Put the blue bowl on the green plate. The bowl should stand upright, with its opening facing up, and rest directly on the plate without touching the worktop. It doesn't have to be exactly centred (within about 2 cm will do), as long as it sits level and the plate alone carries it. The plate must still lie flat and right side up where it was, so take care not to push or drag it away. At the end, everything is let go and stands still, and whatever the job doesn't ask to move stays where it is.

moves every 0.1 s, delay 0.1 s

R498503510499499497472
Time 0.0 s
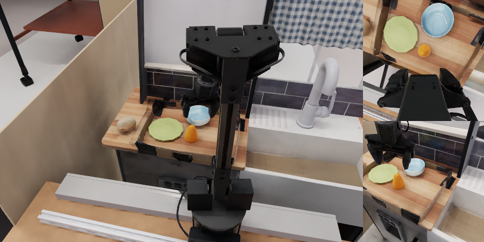C540 R510610384490599511402492484056

R494508518497497494472
R491512527496497493483
R487516530495496494500
R488515528496496495500
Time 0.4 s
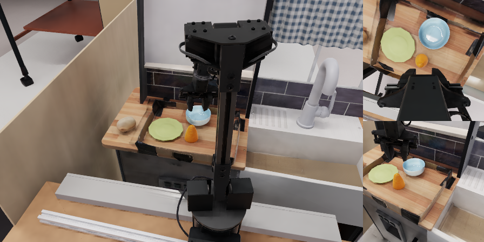C540 R509611395497599512401499483028

R490517522495497495500
R491517519496497495500
R492515515496497496500
R493513511496498496500
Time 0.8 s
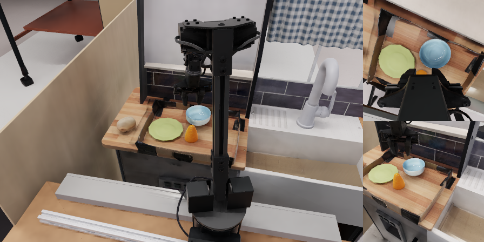C540 R507615403501600510402503481028

R494511509497498497500
R495509505497498498500
R497510501497499497500
R497511500497498496500
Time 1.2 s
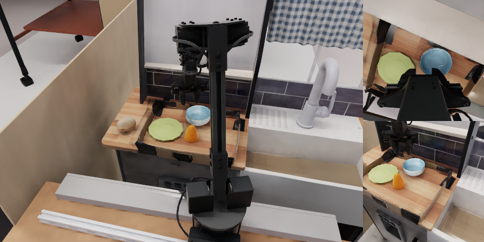C540 R506617407504600508402505480028

R497511501497498496500
R497510502498498497500
R497511501497498497500
R497511500497498497500
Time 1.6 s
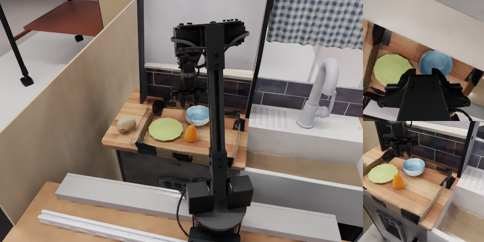C540 R506620408507600506403508479028

R497508499498499497500
R497505499
R497504499
R497503499
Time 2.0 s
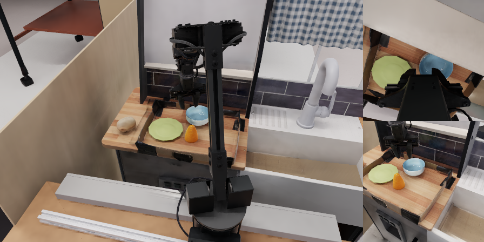C540 R505621408509599506403510478028

R498503499
R498504499
R498503499
R499501499
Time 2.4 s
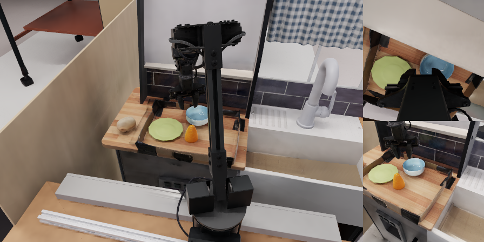C540 R505622408509599505403510478028

hold
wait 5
R499509499
R498516499
R498522498
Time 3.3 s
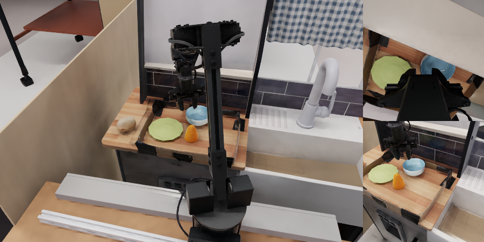C540 R505623408510599504403510478028

R499524499500499501500
R500520497499499501492
R500514497499499500492
R499507499500500501475
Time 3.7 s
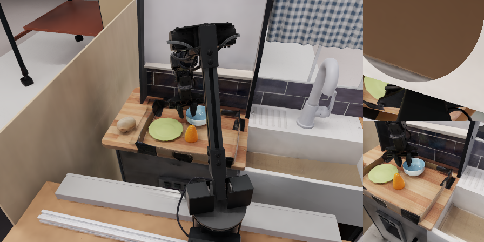C540 R504631409510599504403510478023

R499504499500500501478
R499502498500500500491
R499502500
hold
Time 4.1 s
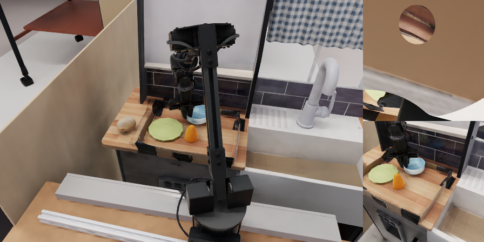C540 R504631409510599504403510478005

R499502499
R499491499
R500480499
R495472495500492501496
R489467491501484501496
R491476494501489501496
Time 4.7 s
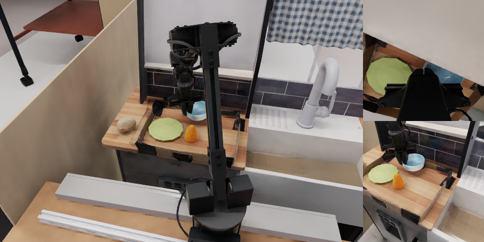C540 R504626408510599505405511471005

R495489497501497500496
R499496499
R499497499
R499496499
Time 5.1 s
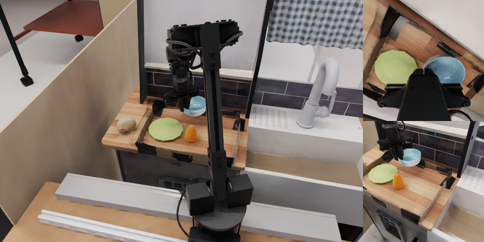C540 R502623406509599506407511464005

R500496500
R500497499
hold
hold
hold
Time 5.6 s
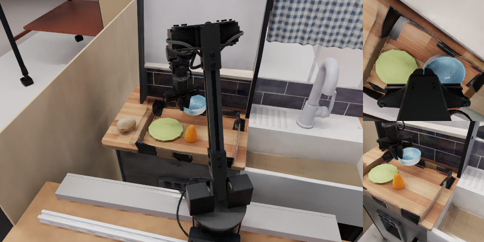C540 R502622406509599506407511464005

hold
R491500493500492500496
R482500486500484500496
R473498481500480501496
R469498479501479501496
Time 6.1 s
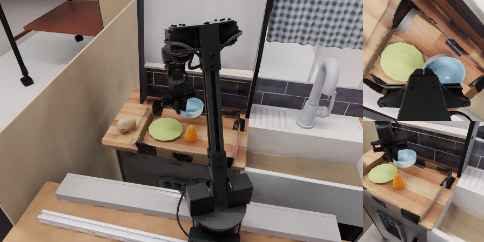C540 R499622402509599505413510453005

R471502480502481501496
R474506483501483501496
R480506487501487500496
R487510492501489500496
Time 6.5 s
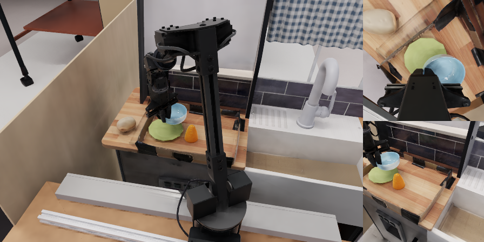C540 R488623395507599508428510432000

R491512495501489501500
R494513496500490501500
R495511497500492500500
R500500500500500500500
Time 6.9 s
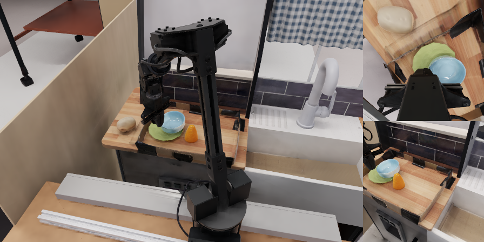C540 R486626394505599510437511423000

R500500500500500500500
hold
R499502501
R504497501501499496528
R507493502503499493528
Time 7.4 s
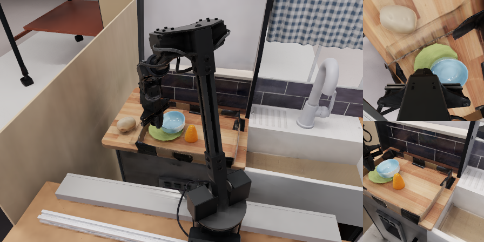C540 R486626393506599510439512422004

R510496503504499491520
R511500503504499492500
R509507502503499492500
R507512502503499491500
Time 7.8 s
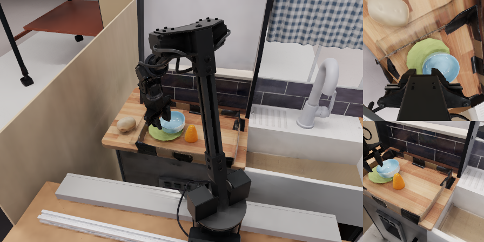C540 R489625394517597515441522422027

R504514501501499494500
R502518499
R502516501500499500493
R503513501500500500493
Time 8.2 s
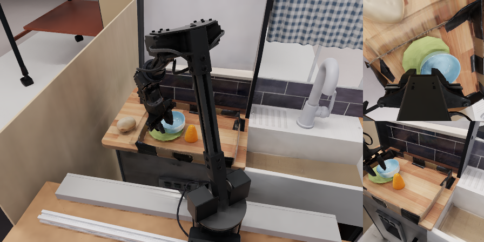C540 R491629394523596516444527422026

R503508502500500499475
R502505502500500499479
R501503501500500500491
R500502502
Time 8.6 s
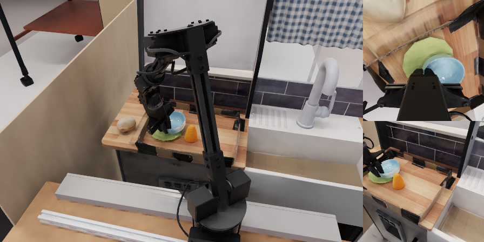C540 R491631394523596516444527421005

R500503501
R501503501
R500496501499500503496
R499489501498500506496
R495488500498501508496
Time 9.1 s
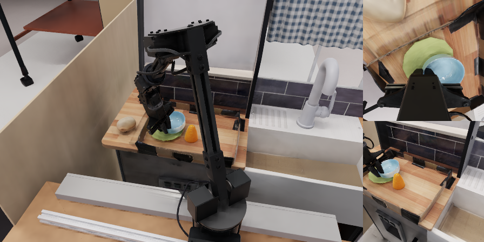C540 R491631394522596515445525421005

R492491499499501508496
R492492498499501507496
R493493498498501506496
R493493500499500505496
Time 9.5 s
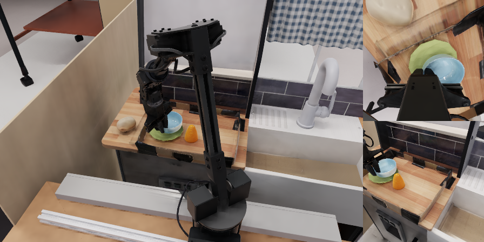C540 R488630393513598512442517420004

R493492499499500505496
R492493499499500505496
R494493501499500504496
R497494501
